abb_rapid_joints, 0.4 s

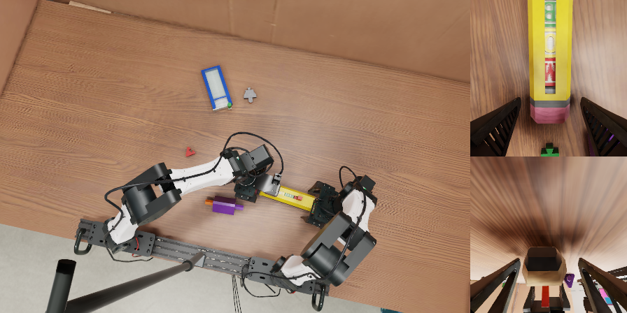R joints -29 103 50 -52 -26 64, 227 -294 22, 4 48 -88, -99 11 1, 85. L joints -51 122 81 -35 14 43, 251 -122 23, -4 -35 -94, -99 11 1, 84. Camera 55 -100 1172, 23 5 -97, 21 -98 0
T_ROB_R: MoveAbsJ [-29.0,103.0,49.8,-52.4,-26.3,63.9], vmax, fine, tool0;
T_ROB_R: g_MoveTo 84.7;
T_ROB_L: MoveAbsJ [-50.7,121.9,81.3,-35.0,13.9,43.1], vmax, fine, tool0;
T_ROB_L: g_MoveTo 84.3;

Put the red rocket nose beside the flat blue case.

T_ROB_R: MoveAbsJ [-29.0,102.7,53.0,-55.5,-26.3,63.4], vmax, fine, tool0;
T_ROB_R: g_MoveTo 84.9;
T_ROB_L: MoveAbsJ [-50.3,121.7,84.6,-39.3,13.6,43.4], vmax, fine, tool0;
T_ROB_L: g_MoveTo 85.1;
